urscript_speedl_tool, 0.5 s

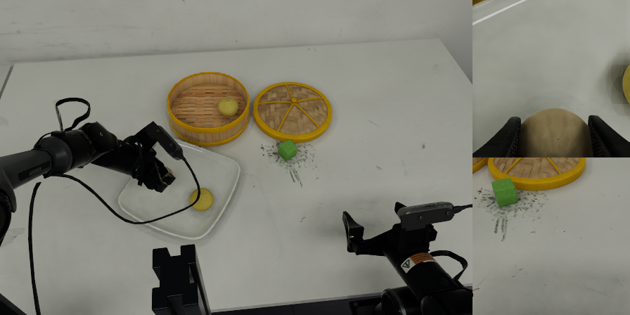R 261 601 308, -17 41 90, 98 0 18, 100. L -160 652 436, 40 86 31, 63 -2 -78, 39. Camera 721, 0 81 59, 100 0 0

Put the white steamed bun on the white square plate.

speedl(in_tool([0.000, 0.000, 0.000, 0.00, 0.00, 0.00]), a=5) # right
rq_move(0) # right
speedl(in_tool([-0.030, 0.015, 0.019, -0.02, 0.00, 0.03]), a=5) # left
rq_move(255) # left
